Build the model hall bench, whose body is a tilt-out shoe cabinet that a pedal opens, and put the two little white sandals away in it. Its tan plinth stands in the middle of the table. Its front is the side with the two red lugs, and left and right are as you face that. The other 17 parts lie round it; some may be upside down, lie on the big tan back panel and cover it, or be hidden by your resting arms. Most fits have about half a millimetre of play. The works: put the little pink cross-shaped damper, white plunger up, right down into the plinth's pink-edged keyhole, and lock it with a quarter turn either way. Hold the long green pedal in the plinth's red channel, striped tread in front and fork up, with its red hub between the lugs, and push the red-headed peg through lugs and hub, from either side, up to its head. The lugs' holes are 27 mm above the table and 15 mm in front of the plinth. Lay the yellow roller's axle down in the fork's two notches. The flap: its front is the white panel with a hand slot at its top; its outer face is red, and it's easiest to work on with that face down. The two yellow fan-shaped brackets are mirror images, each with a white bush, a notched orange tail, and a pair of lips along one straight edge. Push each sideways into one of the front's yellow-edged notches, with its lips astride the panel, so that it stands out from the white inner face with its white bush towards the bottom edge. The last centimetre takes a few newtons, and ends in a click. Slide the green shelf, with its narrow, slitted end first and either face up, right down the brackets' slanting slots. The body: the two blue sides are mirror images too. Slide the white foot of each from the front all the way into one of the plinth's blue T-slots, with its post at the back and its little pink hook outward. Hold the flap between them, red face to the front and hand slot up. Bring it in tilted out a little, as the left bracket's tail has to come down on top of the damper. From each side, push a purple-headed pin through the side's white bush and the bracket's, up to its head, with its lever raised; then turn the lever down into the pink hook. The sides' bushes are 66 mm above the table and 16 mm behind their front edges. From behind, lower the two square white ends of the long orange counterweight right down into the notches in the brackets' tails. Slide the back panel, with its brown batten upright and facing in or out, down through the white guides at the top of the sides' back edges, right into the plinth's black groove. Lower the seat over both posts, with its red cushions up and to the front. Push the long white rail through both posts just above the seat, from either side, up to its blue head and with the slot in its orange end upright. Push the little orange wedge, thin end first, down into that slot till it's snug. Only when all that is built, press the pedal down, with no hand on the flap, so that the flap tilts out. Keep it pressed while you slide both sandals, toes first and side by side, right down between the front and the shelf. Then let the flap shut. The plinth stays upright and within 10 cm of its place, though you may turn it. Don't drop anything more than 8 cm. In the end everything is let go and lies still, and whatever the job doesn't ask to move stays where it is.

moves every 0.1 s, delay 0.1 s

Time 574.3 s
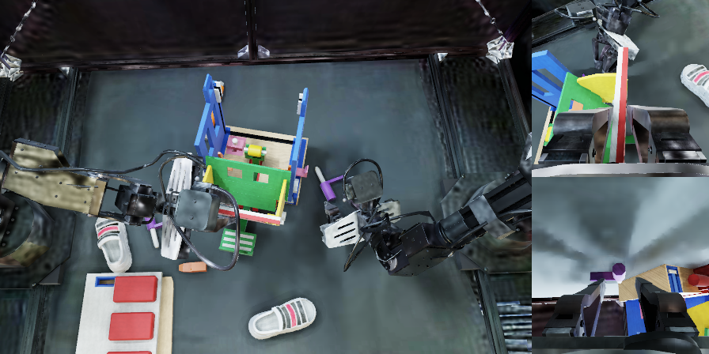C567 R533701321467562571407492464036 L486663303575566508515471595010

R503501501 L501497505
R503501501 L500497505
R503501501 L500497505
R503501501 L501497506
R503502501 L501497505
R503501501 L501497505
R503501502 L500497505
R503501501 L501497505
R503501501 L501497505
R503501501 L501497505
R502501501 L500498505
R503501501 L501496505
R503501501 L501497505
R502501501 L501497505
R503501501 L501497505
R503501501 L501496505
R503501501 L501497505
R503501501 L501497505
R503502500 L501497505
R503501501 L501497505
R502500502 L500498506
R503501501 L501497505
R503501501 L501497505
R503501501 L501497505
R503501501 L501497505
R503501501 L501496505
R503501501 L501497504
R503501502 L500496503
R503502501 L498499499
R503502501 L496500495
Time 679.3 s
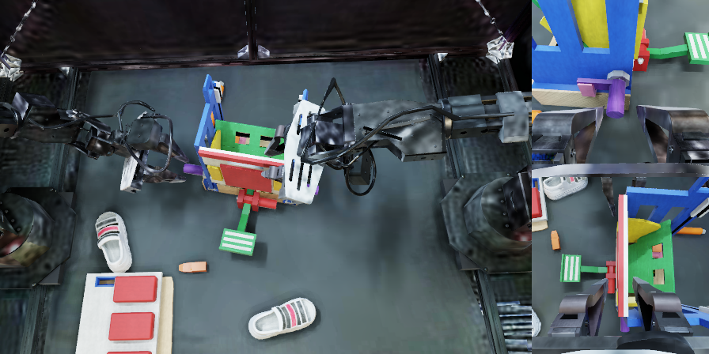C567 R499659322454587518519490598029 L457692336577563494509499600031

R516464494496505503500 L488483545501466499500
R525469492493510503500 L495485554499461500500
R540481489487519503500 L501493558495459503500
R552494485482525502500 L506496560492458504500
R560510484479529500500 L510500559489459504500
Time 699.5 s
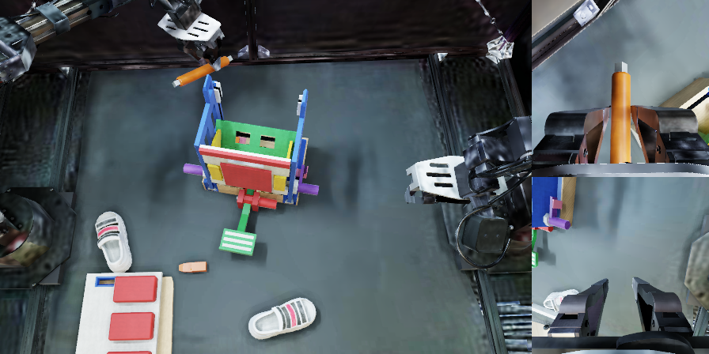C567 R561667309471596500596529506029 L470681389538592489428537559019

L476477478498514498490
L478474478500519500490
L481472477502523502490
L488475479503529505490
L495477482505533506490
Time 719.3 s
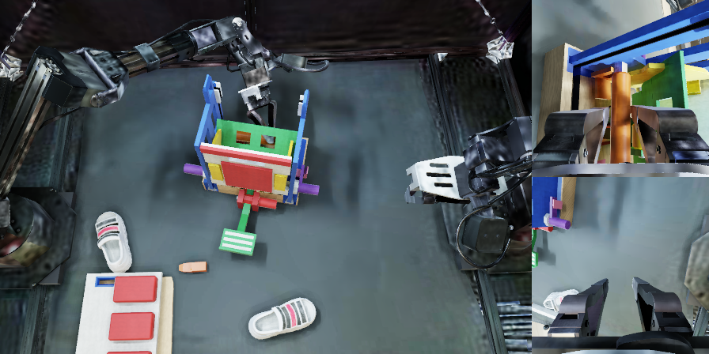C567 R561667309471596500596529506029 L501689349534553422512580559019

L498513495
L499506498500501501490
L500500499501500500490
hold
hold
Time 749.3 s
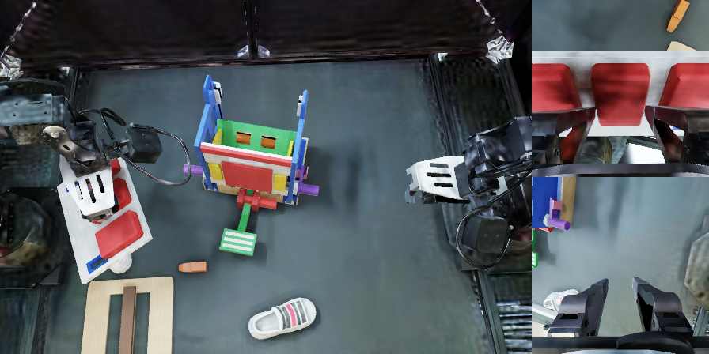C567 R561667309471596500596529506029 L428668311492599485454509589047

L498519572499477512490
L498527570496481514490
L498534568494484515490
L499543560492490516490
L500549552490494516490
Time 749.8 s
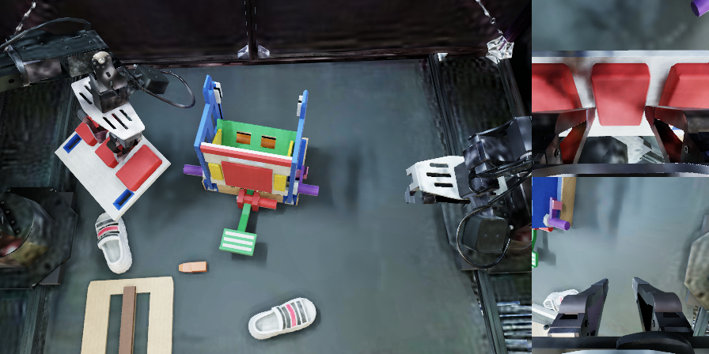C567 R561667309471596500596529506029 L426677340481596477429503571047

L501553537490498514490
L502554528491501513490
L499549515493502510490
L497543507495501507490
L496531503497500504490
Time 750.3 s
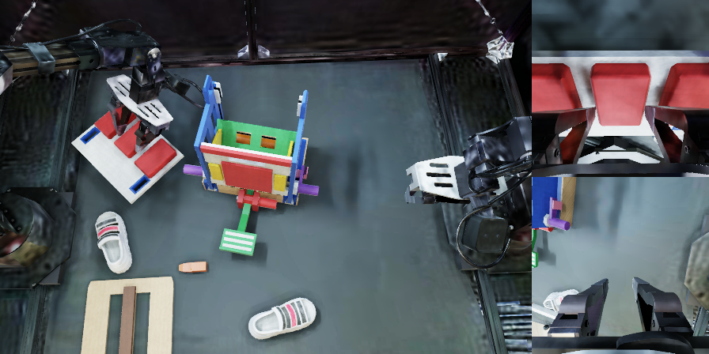C567 R561667309471596500596529506029 L426697353467588465428501569047

L496521502
L498511503500500501490
L501505503500500500490
L500503502
L498503501
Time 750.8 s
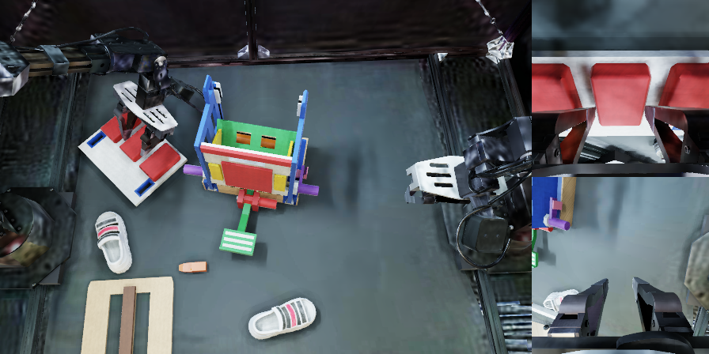C567 R561667309471596500596529506029 L427703354467588465428501569047

L498503502
L497504502
L498503502
L499503502
L499503501
L499503501
L499502501
L499502501
L499501502
L499501501
L499502501
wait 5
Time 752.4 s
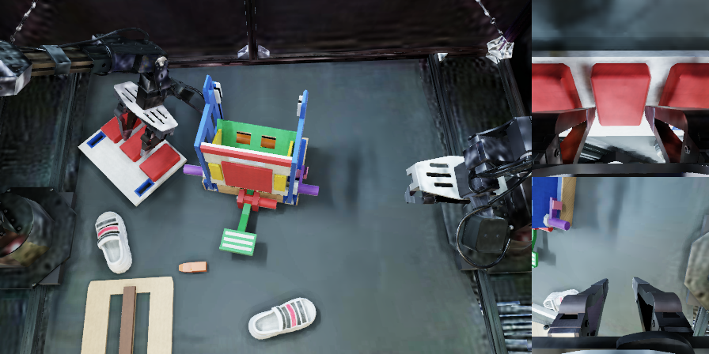C567 R561667309471596500596529506029 L427703354466587464428501569047

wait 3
L501501500500501501490
L501503501
L504505500
L506505500
L505504499
L506504498
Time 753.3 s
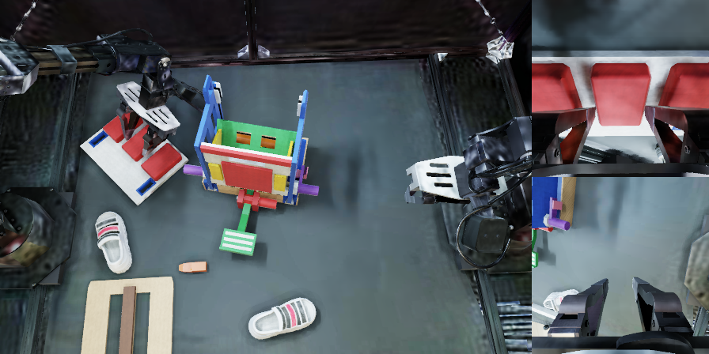C567 R561667309471596500596529506029 L427705355465587464428500570047

L508505498
L508504497
L506504497501499500490
L506505497
L505504497
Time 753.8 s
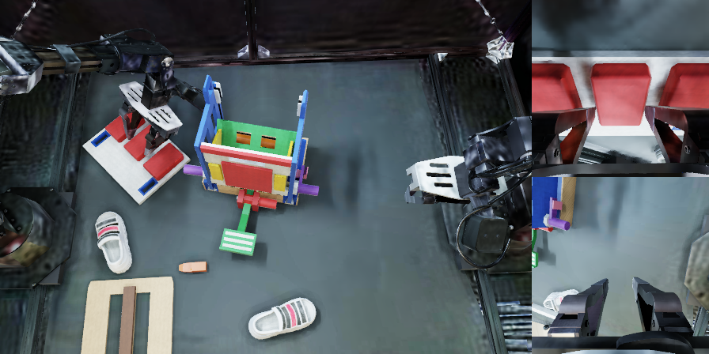C567 R561667309471596500596529506029 L428706356465586464428500570047

L505503497
L505503497
L505503497
L505503497
L505503497
L505503497
L504503497
L505503497
L505503497
L504503497
L502502498501500500514
L500501500500500500512
L501501500500500500510
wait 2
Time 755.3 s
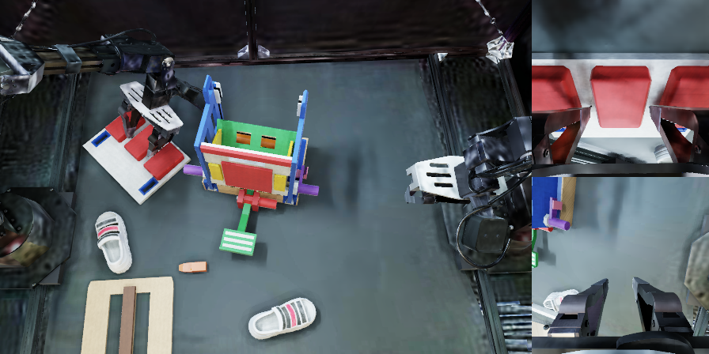C567 R561667309471596500596529506029 L428706356466587464428500569058

hold
L502497500
L504494501
L505486503502500500500
L507479504504500500500
L506467496511499501500
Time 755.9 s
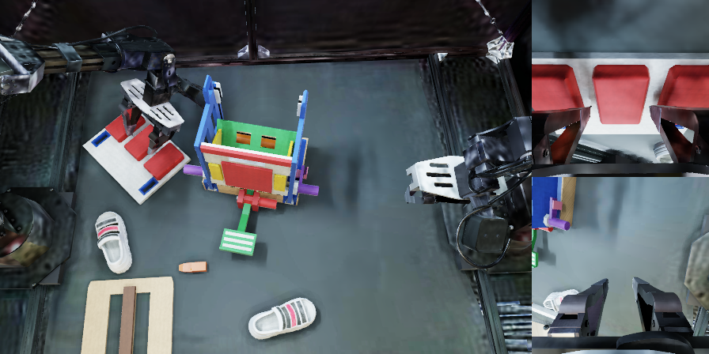C567 R561667309471596500596529506029 L429704357465586464428500569058

L505457489518499501500
L501456473524502499500
L496460459527504499500
L491469451527507496500
L488477447526511495500
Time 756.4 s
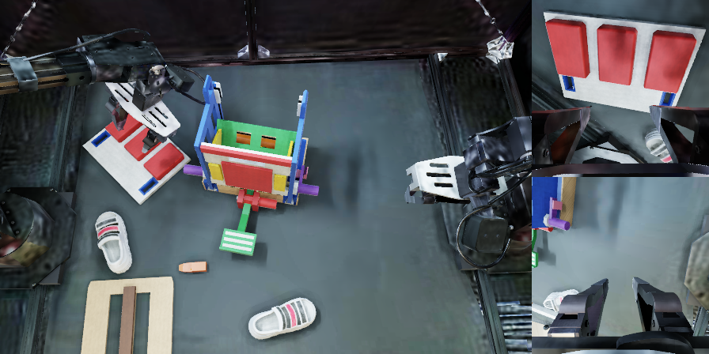C567 R561667309471596500596529506029 L431687348464593492427477565058

L486485450523513492500
L487491452520515491500
L487495457516516489500
L488498460514518488500
L489499463511519487500
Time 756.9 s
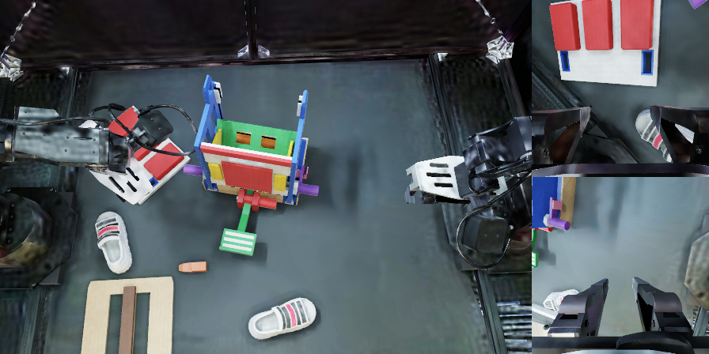C567 R561667309471596500596529506029 L427680326480594528435466568058

L490501464509519486500
L491502466506520485500
L491504467505521485500
L491505468503521486500
L492505468501522486500
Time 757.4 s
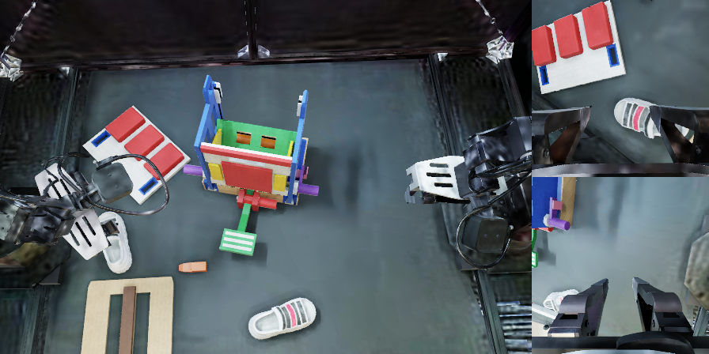C567 R561667309471596500596529506029 L425678310513591539448472581058

L493506468499522486500
L493507467498522487500
L493508465497521488500
L493508463497521488500
L493510459498521490500
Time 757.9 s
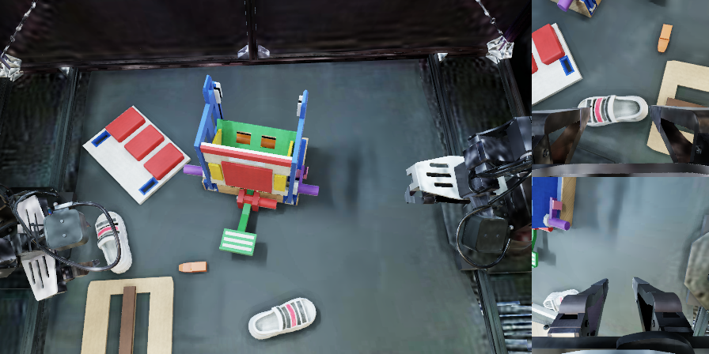C567 R561667309471596500596529506029 L423679295542587528468485594058

L493512455499521491500
L492514447500518491500
L491514440500516490500
L491518438500513491500
L492519436499511491500
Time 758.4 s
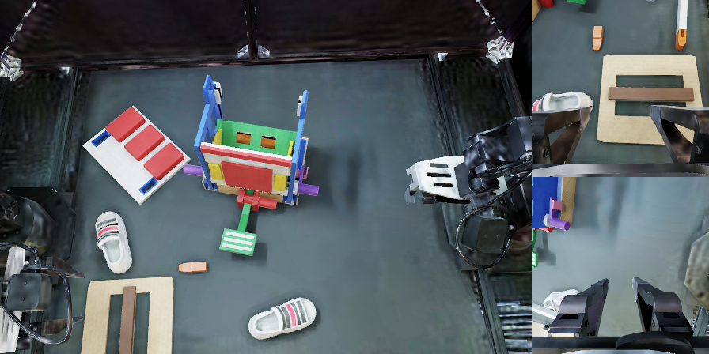C567 R561667309471596500596529506029 L420683270561579508493495600058

L494525442499506493500
L495529447498503494500
L499533457499500494500
L501537465500499495500
L503530479501499497500
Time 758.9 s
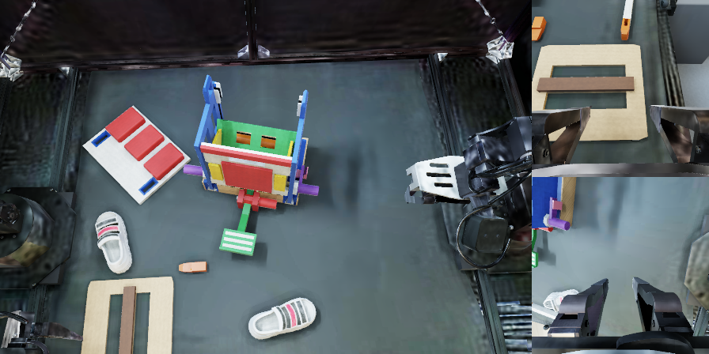C567 R561667309471596500596529506029 L419693249568573503496499600058

L504523489501499498500
L502513496
L500505499
hold
hold
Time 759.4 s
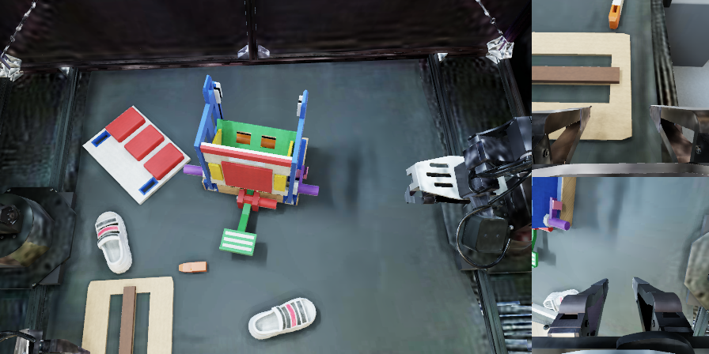C567 R561667309471596500596529506029 L420702243570571505494500600058

hold
hold
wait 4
L499499502500502500483
L497497503500502500483
L502500504501501500490
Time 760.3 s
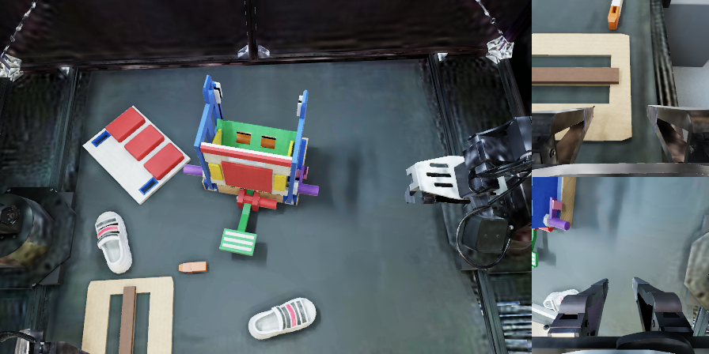C567 R561667309471596500596529506029 L420702243570571504495499600047

L506503505
L512506506
L517509507
L517511507
L516512506
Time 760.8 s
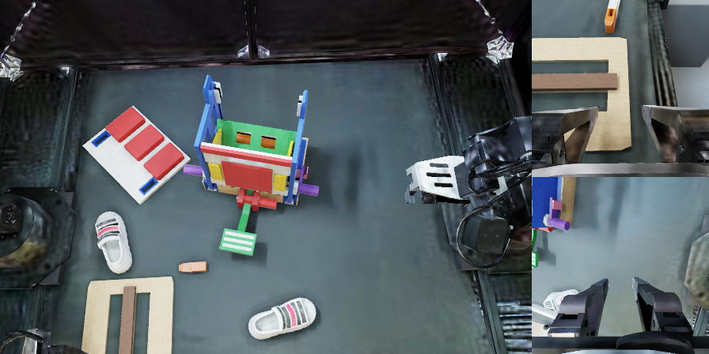C567 R561667309471596500596529506029 L423703243571571503496500600042

L510509506
L508509505
L507511506
L506509506
L504509506
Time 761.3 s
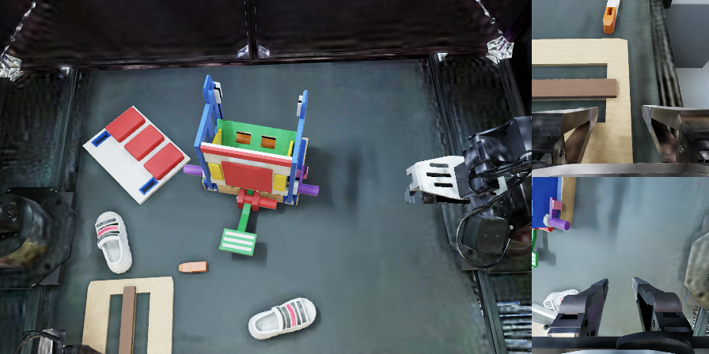C567 R561667309471596500596529506029 L427707243571571503496499600042

L503510507
L502508507
L502506507
L501505507
L500504504
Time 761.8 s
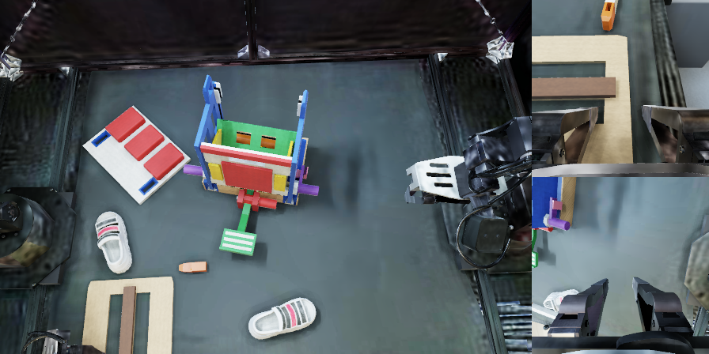C567 R561667309471596500596529506029 L428709242571570503497500600042

L500503502500498500500
L500503502
L499504503
L500503502
L500504503
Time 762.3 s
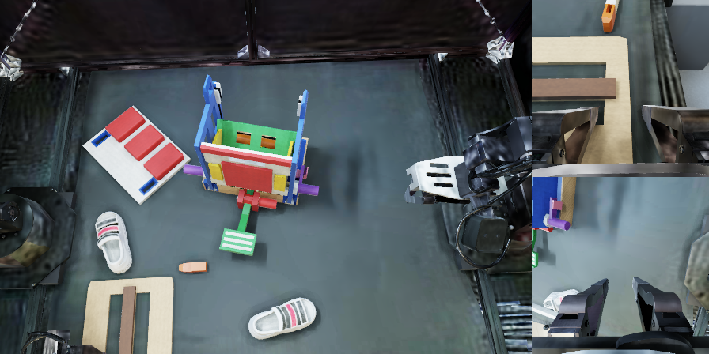C567 R561667309471596500596529506029 L428709242572570503496499600042

L500504503
L500503503
L500503503
L499504502
L500503503
L500503503500499502460
L499504503500499502460
L499502503500499502472
L500501503500498502477
L500501503500499502477
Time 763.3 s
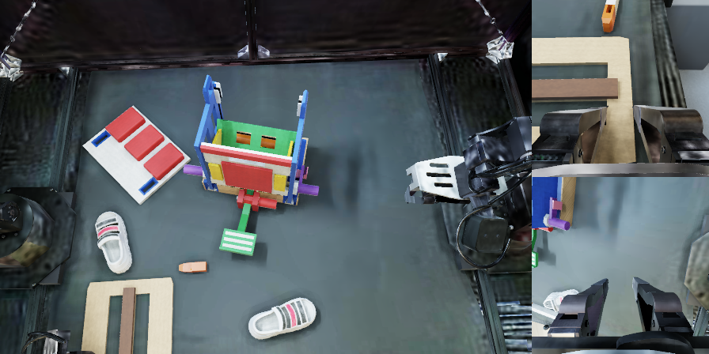C567 R561667309471596500596529506029 L428709243572570503496499600024

L500501502500499501477
L499502502
L500501502
L499502502
L499502503
L499502503
L499502502
L499502503
L499502503
L499501502
L499502502
L499502502
L499502502
L499502503
L499502502
L500498502
L501494502499499501490
L501486501
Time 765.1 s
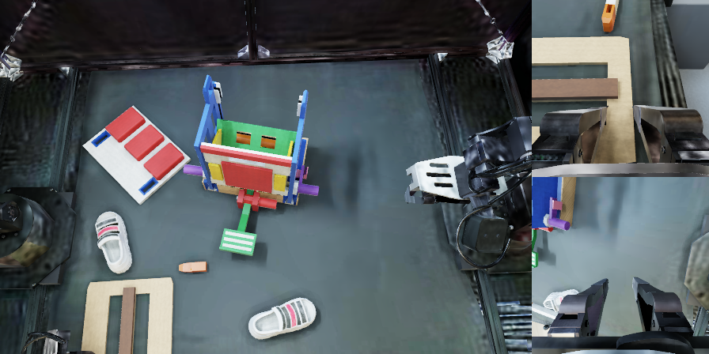C567 R561667309471596500596529506029 L428708243571570504496499600024

L503478501
L504478503
L505480501
L503490501
L501496500499498501490
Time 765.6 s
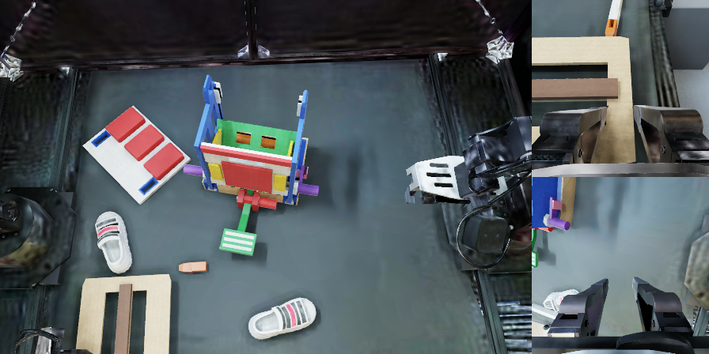C567 R561667309471596500596529506029 L428702243571570503497499600024

hold
L502498500
L502498500
L502498500
L502498500
L502497500
L502498500
L502497499
